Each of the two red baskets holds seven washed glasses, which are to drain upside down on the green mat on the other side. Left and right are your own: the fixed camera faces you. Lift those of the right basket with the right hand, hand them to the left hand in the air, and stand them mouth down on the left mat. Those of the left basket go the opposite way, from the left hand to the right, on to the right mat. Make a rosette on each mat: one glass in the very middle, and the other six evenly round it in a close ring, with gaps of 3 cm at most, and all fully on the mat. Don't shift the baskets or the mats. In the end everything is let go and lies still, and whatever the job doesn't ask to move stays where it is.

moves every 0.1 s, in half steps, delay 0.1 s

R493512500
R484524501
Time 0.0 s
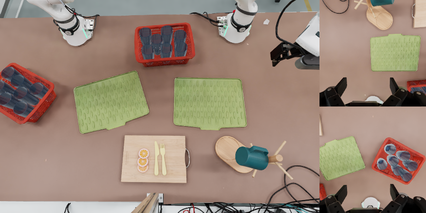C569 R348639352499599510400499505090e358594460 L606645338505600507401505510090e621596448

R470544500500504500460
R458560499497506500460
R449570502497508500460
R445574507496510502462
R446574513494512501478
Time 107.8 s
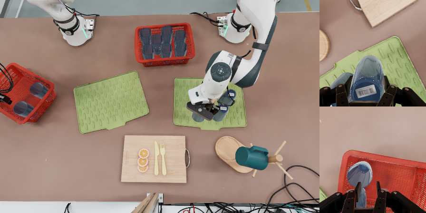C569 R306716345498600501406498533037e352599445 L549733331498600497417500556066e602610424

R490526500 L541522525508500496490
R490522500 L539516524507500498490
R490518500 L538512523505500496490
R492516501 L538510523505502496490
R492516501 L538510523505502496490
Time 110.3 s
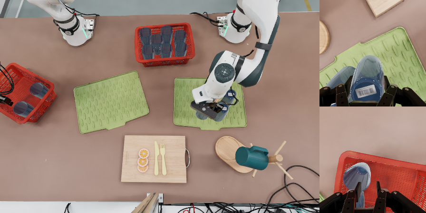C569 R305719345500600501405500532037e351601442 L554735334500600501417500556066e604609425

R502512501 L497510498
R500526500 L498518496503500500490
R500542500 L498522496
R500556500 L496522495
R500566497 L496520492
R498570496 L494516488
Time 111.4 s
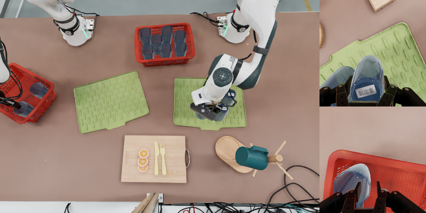C569 R305733345500600502405499533037e351604436 L555741336501600503417499556066e603611423

R497520498 L495502486
R497512498 L492502487
R497510498 L494502488
R497510498 L496500492500502500514
R498510499 L498498496501502498514
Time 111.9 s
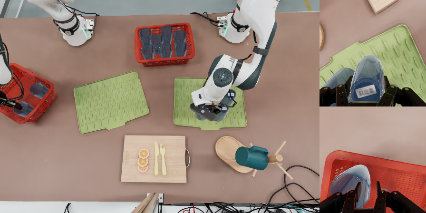C569 R305735345500600502405499532037e351605434 L554741334500600502417499556066e603611422

R497508500497500500464 L500488497501500498514
R497504500498500499464 L502478501501500498509
R500502500498500499464 L504464505
R500500500500500500479 L507452510
R500498500500500500492 L509432514
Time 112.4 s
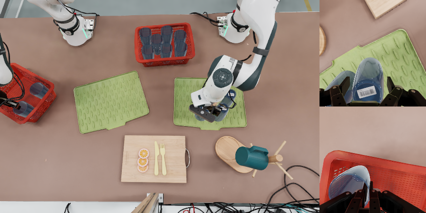C569 R305736345500600500405500532009e351605434 L553739332500600501417499556080e603611422

R500498500500500500492 L510416517
R500484500500500500492 L506400522
R500470500 L501392526
R500470500 L503416527
R500442500 L493426527
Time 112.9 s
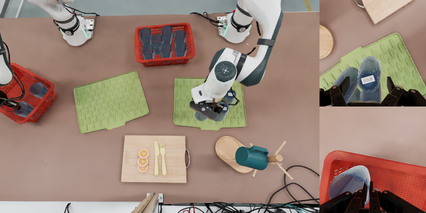C569 R305736345500600500405500532009e351605435 L552725331500600501417499556080e604608426

R499414502 L484432528504498501500
R499388504 L476442529506496505510
R498372509 L472448529507494508510
R496374512 L476456529507494508510
R494376515 L476464529507494510500
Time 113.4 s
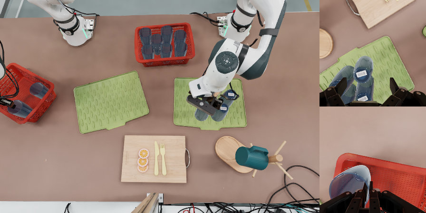C569 R306725343502600498405502531008e351602439 L546714333496600502417495556090e605606430

R494380515504504505492 L475468531508492513500
R494384515505504506492 L475470531508492516500
R501384516505504506492 L470470530509492519500
R507382518505506504492 L466472530509492522500
R510398517505506504492 L471476526507494518500
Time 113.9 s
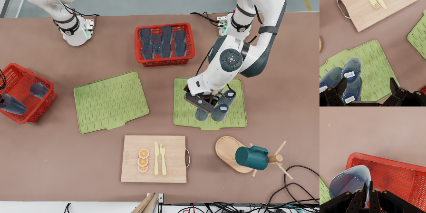C569 R306707343502600498405503530008e351599447 L538710336484599506416483551090e606605430

R533410519505504504492 L464478526507494520500
R552424523504504501492 L455478527507492525500
R574444524503502492492 L447476528509490529500
R587458527502502484492 L446478530509490529500
R595474530498500472492 L446482533509490529500
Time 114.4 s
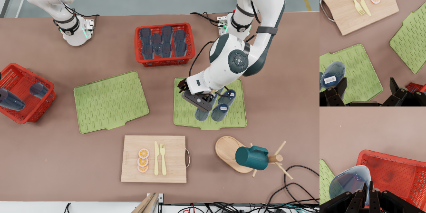C569 R314695344505600498405506529008e352596453 L528706339467594511418466546090e606605431

R600484533497500463492 L448486534509488529500
R600488536495496459492 L448488534510488530500
R602486537495494456492 L450490535512488528500
R602484537493494455492 L449490532510490527500
R602482537493494455492 L448490531510490527500
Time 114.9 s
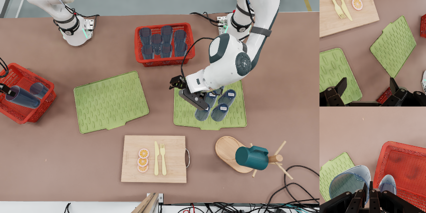C569 R331695345529596495408529527008e353596456 L515702342447584514425446538090e607605430

R600482536494492454492 L445492531509490529500
R599482538494492454492 L445494531509490529500
R600482536494492454492 L446496530512490528500
R598482535493494455492 L444498529512490528500
R598482535494494454492 L443496527512488528500
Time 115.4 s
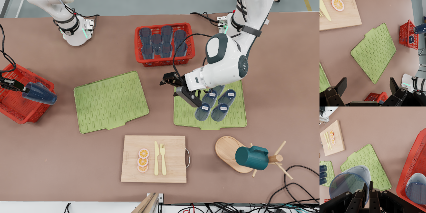C569 R350696348556583493420556521008e353595457 L502698346429569514436429530090e607605430

R600482533494492454492 L443498527510488527500
R600482533493492452492 L442498529510490527500
R598486529494492454492 L443498530512490528500
R597488527494492454492 L444498529512490528500
R598492522494490454492 L444498526513490527500
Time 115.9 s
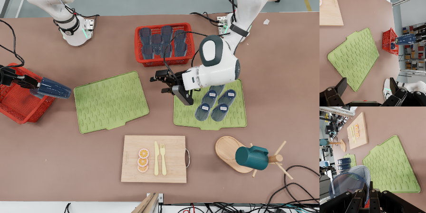C569 R370695352580560491441580514008e353596456 L488694350414549512453414520090e606607428

R599496521494490454492 L443498527511490525500
R600498519496490455492 L441498526512490528500
R601498517496490455492 L438496527512490528500
R603496518497488453492 L439498525512490528500
R603496518495488452492 L438498524512492528500
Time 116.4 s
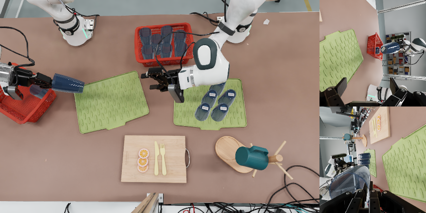C569 R385695355593537492464593507008e353597450 L477692353406532509469406512090e604609424

R600496519495488452492 L436494523512492528500
R599496518494490454492 L435492522512492531500
R599496518494490454492 L433490523512492531500
R597494519497490460492 L433490523510494530500
R590494519498490469492 L436492523508496526500
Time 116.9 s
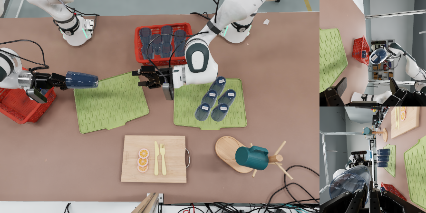C569 R404696357599509495491600501008e355602440 L466689356401513503487401505090e602613420

R570490516499492477492 L449494519507498518500
R561486515501494486492 L457498518506500512500
R551482515502496491492 L461498519504500508500
R547482514500496493492 L466498520504500505500
R543484516501496496492 L469500522504502505500
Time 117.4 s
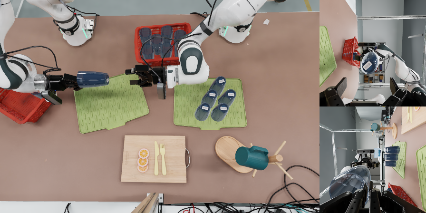C569 R415697358600499497501600500008e357605434 L458687357400502501498400501090e600618416

R537486514 L475504521
R532488514 L477506521
R529488514 L479506519
R529488514 L479506519
R529488514 L477506521
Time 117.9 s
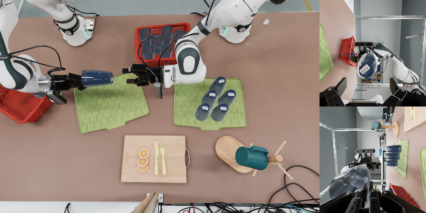C569 R420697359600498498502600500008e359605434 L455686358400500501500400501090e599619415

R529488514 L477508521
R525486513 L481510519
R519486514 L485512517
R515486513 L487512515
R511484513 L489512515
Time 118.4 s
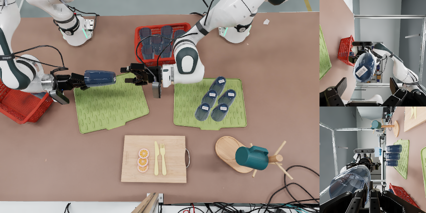C569 R423698359600498498502600500008e360605434 L453685359400499501501400501090e598619415

R511484513 L489512515
R512484511 L493508510
R511484513 L498504503
R507484510
R501486508 L502500497
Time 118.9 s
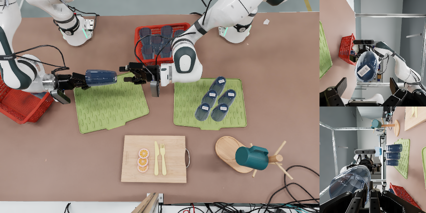C569 R424697360600497499503600500008e360605434 L452687361400500502500400500090e597620415

R496488505
R494492501
R496496499
hold
hold
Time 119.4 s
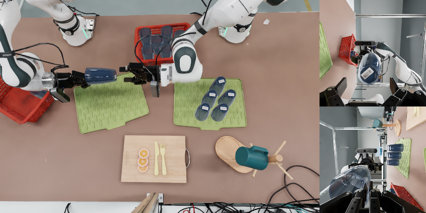C569 R424696361600497498503600499008e360604436 L452687360400501502499400500090e597620415

hold
hold
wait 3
L487500501
L474500501
L453500500500498500500
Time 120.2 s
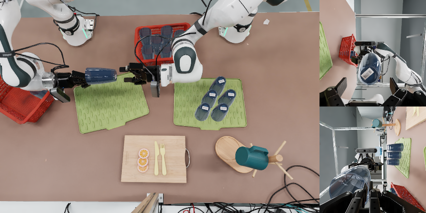C569 R424696361600497498503600500008e360604436 L452687360400500502500400500090e596620415

L437504498
L426504496
L425506494
L433506490
L442506487
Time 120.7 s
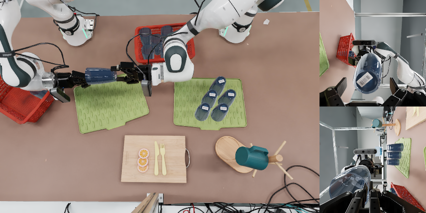C569 R424696361600497498503600500008e360604436 L441687361400501501499400500090e591624414

L455504487
L464504488
L475502489
L485502494
L491500496
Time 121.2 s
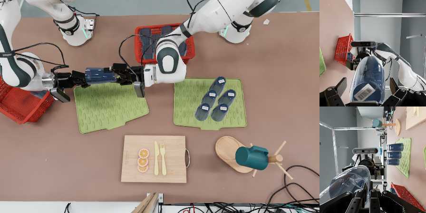C569 R424695361600497499503600500008e360604436 L435687360400500500500400500090e586629413

L495500496
L495500496501500496460
L496502499501500496460
L494502501500500497460
L496500502501502498460
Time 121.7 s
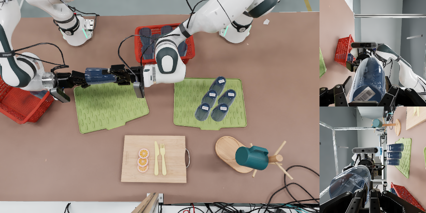C569 R424695361600497498503600500008e360604436 L434687359400500500500400501070e586629413

L498504503501502498460
L499504504501502498460
L499504504501502498460
L499502504
L499502504
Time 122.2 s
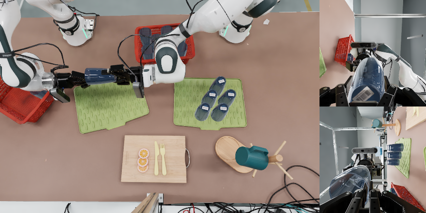C569 R424696361600497498503600501008e360604436 L434687359400501500499400500067e586629413

hold
hold
R500500500500500500529
R498500499500500500529
R488500499500500500529 L513502502
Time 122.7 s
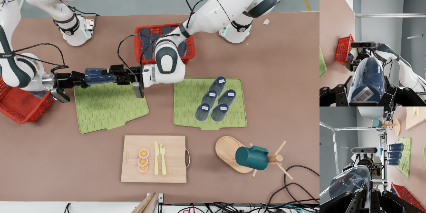C569 R424696360600497499503600501013e360604436 L434687360400501500499400500067e586629413

R477502501500500500518 L530496500
R458506504500500500506 L558492495
R439508505 L584488494
R420510508502500504500 L606486498
R409510510 L621486504
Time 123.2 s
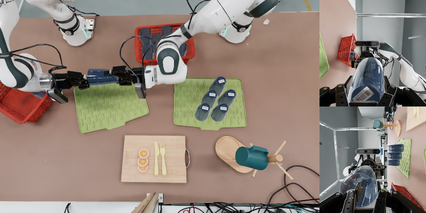C569 R421695359600496498504600500037e359604435 L437690359400502501498400499067e587628413

R407512511504500515500 L627486513495502496490
R411514514505502524500 L625486519492504491490
R418516517507502535500 L622486527489506482490
R423512520506504542500 L619488530486510475490
R423504523506506546500 L619490530486512468490
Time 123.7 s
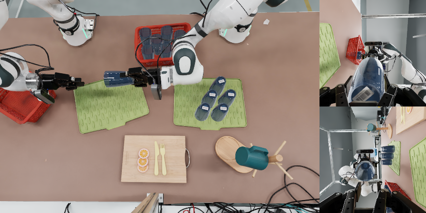C569 R405698359600507497493600502037e355603437 L455693359400509502491400501067e597619416

R424498526506506546500 L622496527487510463490
R423498530506508546500 L622500523487510461490
R422504535506508546500 L621502524485510459490
R423508540506510546500 L621506524485510459490
R423510540506510546500 L621506524487510461490
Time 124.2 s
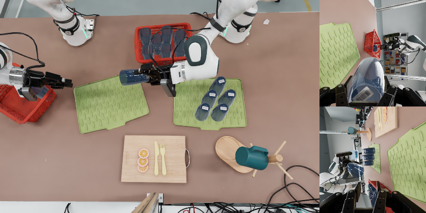C569 R392700359594534496466594506037e354598448 L472695361406533510468406511067e603609426

R424510543506510546500 L620508526487510461490
R423510540506508546500 L620510526487508461490
R423510540504508545500 L620510526487508461490
R422510539504508545500 L622510527487510461490
R423512540505510544500 L622510527487510461490
